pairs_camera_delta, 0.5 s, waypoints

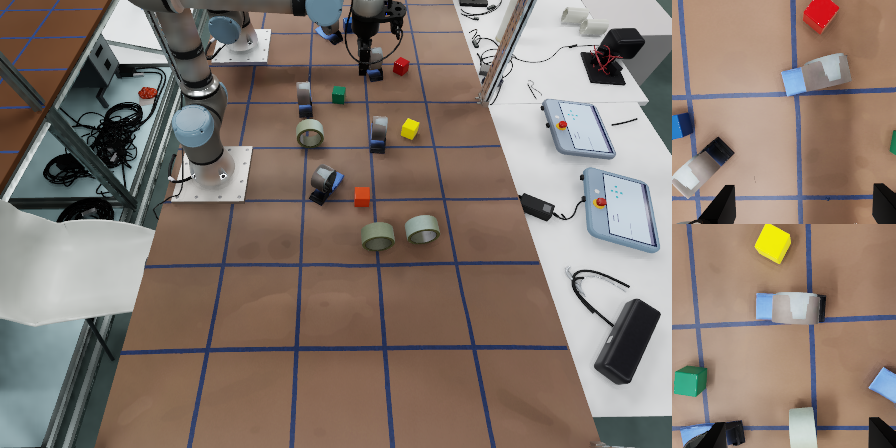R 77 -473 1040, -1 42 91, -2 91 -42, 88. L 60 -876 1264, 5 47 88, -2 88 -47, 88. Camera 989, -1 -50 -86

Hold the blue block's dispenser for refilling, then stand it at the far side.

L: position x=-2 y=-20 z=+43 rotation rx=-2.3 ry=+0.6 rz=+4.9
